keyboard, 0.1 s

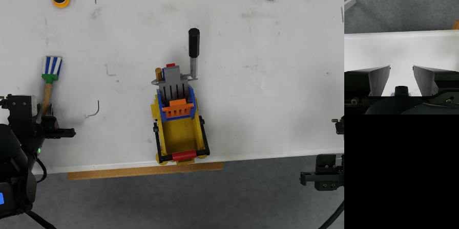R 288 608 63, -1 91 42, -100 1 -2, 41. L -287 740 192, 3 57 82, -100 1 3, 26. Camera 759, 0 97 24, 100 0 0

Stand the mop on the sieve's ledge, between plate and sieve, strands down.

L> w1
